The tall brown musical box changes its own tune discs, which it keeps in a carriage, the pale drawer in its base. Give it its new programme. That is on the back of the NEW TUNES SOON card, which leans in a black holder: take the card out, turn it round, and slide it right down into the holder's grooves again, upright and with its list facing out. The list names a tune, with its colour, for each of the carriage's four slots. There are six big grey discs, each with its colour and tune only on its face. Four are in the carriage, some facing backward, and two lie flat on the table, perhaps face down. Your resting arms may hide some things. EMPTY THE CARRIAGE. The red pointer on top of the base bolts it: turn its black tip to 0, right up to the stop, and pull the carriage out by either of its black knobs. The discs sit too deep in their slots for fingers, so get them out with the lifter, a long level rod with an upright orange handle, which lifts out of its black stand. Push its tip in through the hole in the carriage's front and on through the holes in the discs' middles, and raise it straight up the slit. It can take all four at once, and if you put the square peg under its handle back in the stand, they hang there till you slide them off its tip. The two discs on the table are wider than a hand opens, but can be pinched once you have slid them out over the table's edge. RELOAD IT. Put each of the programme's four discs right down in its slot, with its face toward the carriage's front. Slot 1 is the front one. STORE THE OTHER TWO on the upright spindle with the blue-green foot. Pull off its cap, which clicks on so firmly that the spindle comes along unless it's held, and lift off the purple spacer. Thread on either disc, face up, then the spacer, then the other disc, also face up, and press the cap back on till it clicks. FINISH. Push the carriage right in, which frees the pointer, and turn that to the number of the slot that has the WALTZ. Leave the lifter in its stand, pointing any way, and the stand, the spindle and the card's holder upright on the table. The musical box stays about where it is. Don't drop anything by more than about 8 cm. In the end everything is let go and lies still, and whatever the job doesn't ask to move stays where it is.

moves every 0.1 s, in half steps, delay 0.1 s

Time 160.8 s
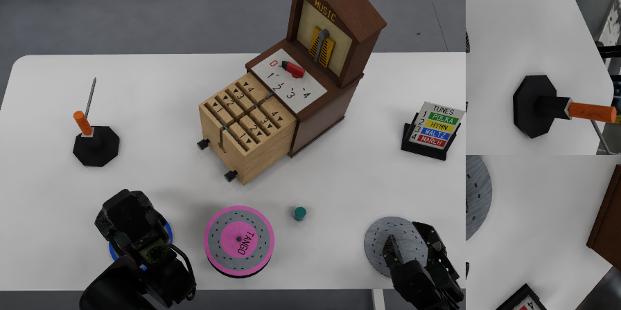C564 R584705310501553585578447532043e628614207 L441701322446556563577503563044e430663208

R484490531482520526500 L500510500476508482500e503502514
R484490529482520526500 L500506504478508480500
R486488527482520524500 L499506508478508482500
R486488525482520524500 L499508508476508482500
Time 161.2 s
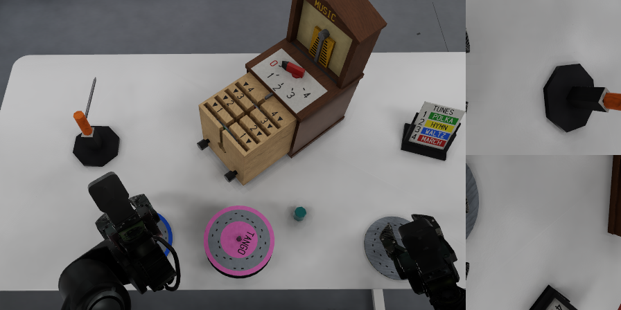C564 R585706314504567574590465526043e626619208 L442704321460574555582503557044e430663212

R488488525482520524500 L501508508476508482500
R494492525482522522500 L499508508476508482500
R502492520491514513500 L496506506487504489500e477494534
R500492520491512513500 L491500507e471492514
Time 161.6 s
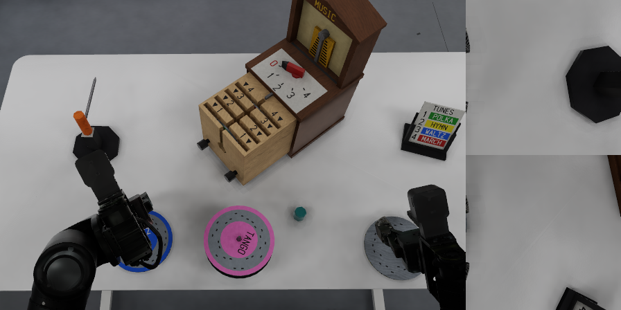C564 R583706317503577564597483516043e623625212 L444706322474586544586500551044e430663220

R499502512481518520500 L496502498
R504496522480522522500
R504496524482522522500
R502494520491514513500
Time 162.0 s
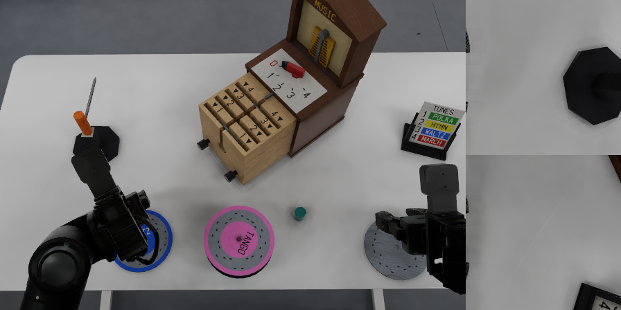C564 R583707319500585552600497505043e620629216 L443706322474586543586500551044e427662221

R501496512498504504500 Le486496503
Le486496503
hold
hold
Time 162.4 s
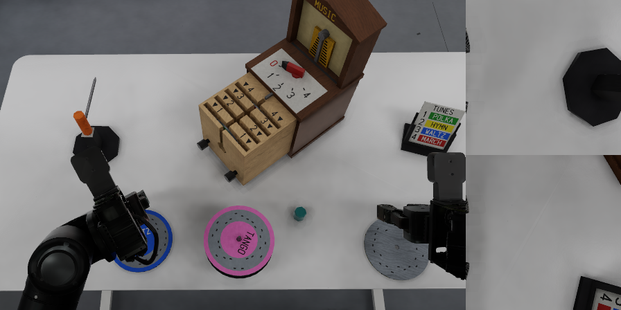C564 R583706321499586550600501500043e619631219 L443706322474586543586500551044e425662221

hold
hold
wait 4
R500516500 L500516502
R502534500500500498500 L500534502
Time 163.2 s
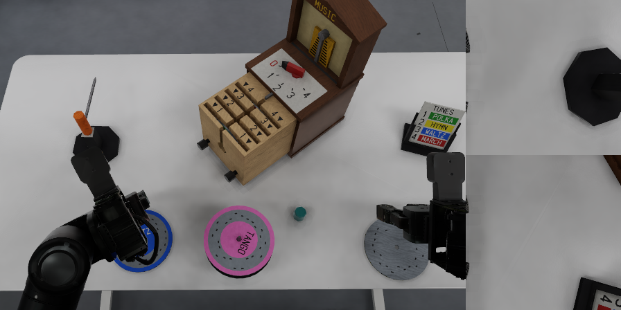C564 R583707321499586550600501501043e619631219 L443707322474586543586500551044e425662221

R500538498 L502536498
R496528498 L502530494
R498522500 L502524496
R498522498 L500524496e488496497
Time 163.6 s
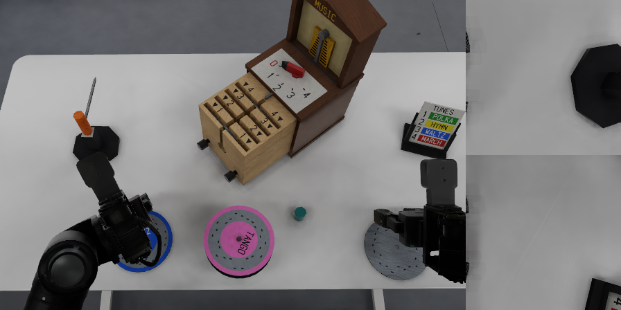C564 R584713321499586550600500501043e618633219 L443712323474586543586500551044e425662221

R497514486 L507516485e487498491
R498506476 L512506477
R497504460 L519504466
R492504452 L519504462
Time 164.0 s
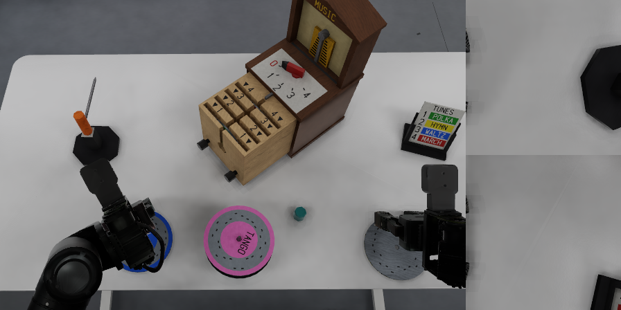C564 R584714319500586551600500500043e618633217 L444714320474586543586500551044e424662219

R490504449 L523506460
R490504447 L523506460
R492504446 L525504460
R492504446 L525504460
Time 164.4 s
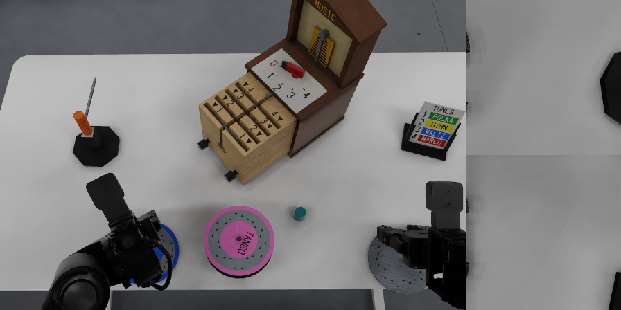C564 R585714311500586551600500500044e620629211 L448714314474586544586500552044e425662213

R492490471 L525504460
R490476495 L523506460
R492450503502496498500e506490500 L525504460
R494426502506496496500e511478491 L525504460
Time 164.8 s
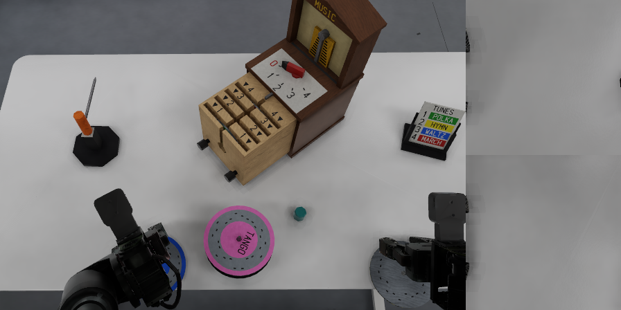C564 R585712306500587549600500500044e622626207 L452714307474586544586500552044e426662208

R496426480513488489500 L512490479
R499432462521478482500 L500476500
R493464462511484489500 L495478508
R493476460511486489500 L489460515506502502500
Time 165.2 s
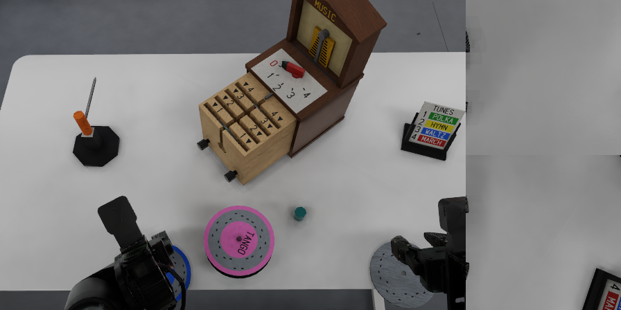C564 R586700303503582557599490508044e624619199 L454712304474587543586501551045e427662206

R499470460521480482500 L485442513506506502500
R495478442521476482500 L472434526518512503500
R497490434519478482500 L462444531528514504500
R499500432519478480500 L450452526531518510500
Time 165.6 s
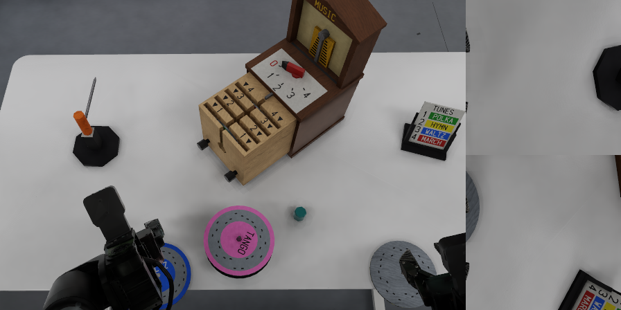C564 R588695296505572569595475519044e622613186 L450701308476582552589497545045e425661204

R497508432519478482500 L456452526529520508500
R496518430517478483500 L456452526529520508500
R508530429517480481500 L456452528531520508500
R511538433516482479500 L458456523529520508500
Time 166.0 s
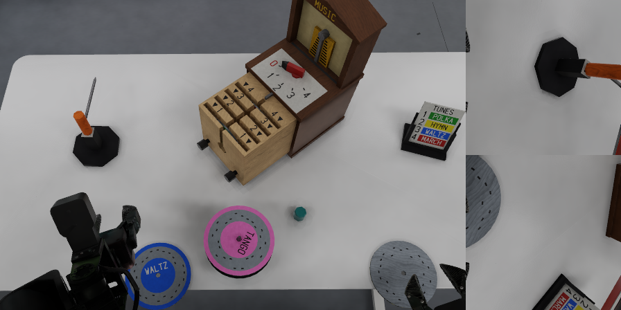C564 R588695286502559581585457529044e619603174 L442691315481566572595493531045e410654198

R513540439516482479500 L460458521529518508500
R508538451517480481500 L463462519529518508500
R509538461518478478500 L469470513527520508500
R506534471520478478500e494534504 L473480510527520508500
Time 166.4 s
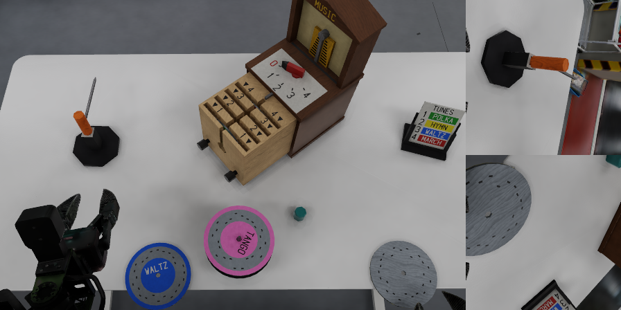C564 R590701276498546589573440533044e619602173 L435681321490547588599492515045e399644190

R506532477520480478500e492538505 L475486508527518508500e489470463
R507526483520480478500 L478490506527518508500e497480468
R505524486520480478500 L480490504529518508500
R503520490522480480500 L482496503527518508500
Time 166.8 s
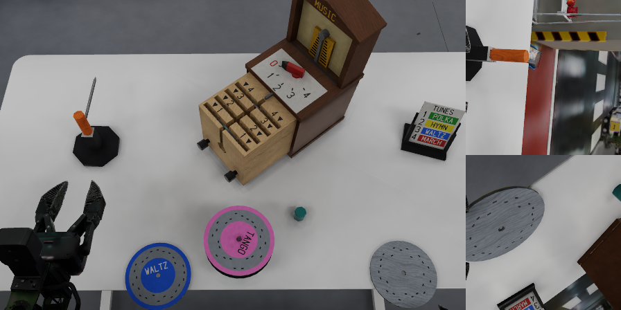C564 R590706271490533594556424533044e618609175 L431676324502526596600496499045e396638184

R503518492522478480500 L484500501523516508500
R504516494522478478500 L486500503510508505500
R504514496520480478500 L488500503
R504512496521480480500 L493488507
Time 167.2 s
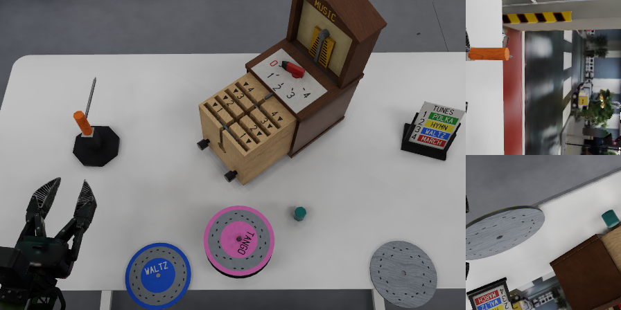C564 R590709269478521595538412528044e617617179 L428675325509514599600501491045e396637183

R504510496522480480500 L493486507
R504510496522480478500 L493488507
R502510498522480480500 L492490505
R502506500513490489500 L496494502
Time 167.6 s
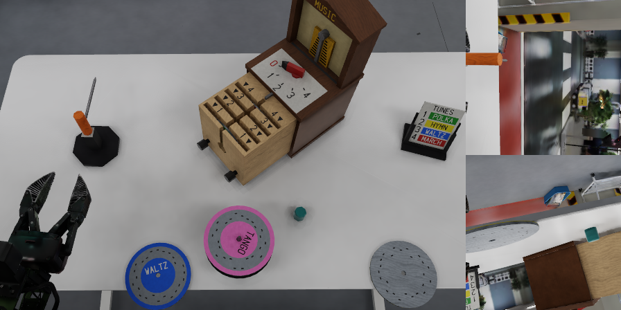C564 R590711268465510593520404518044e616623182 L426672326509514599600501491045e395637184

R502508500513488487500
R498508494519482482500
R504510498522480478500
R502510498522480480500
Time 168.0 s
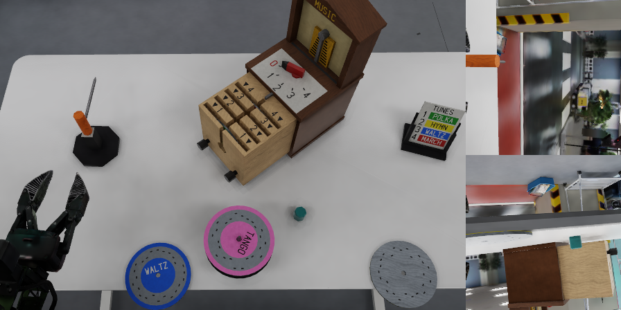C564 R590713267455503589507401507044e614628186 L426672327509514599600501491045e394636184

R502506500513490489500
R502502504
hold
hold
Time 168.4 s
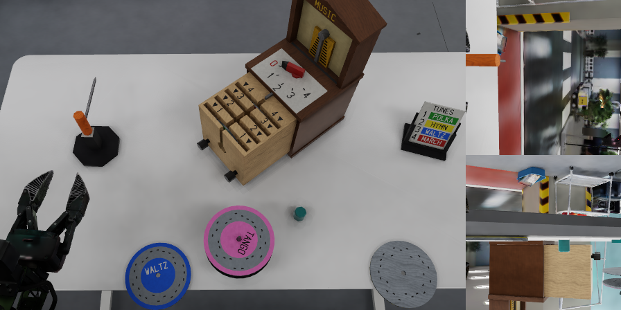C564 R591714267449500586500400500044e613632189 L426672327509514599600501491045e394636184

hold
R495498510500500500478
R490498521500500500478
R486496527502500502483
R484490529502498504493
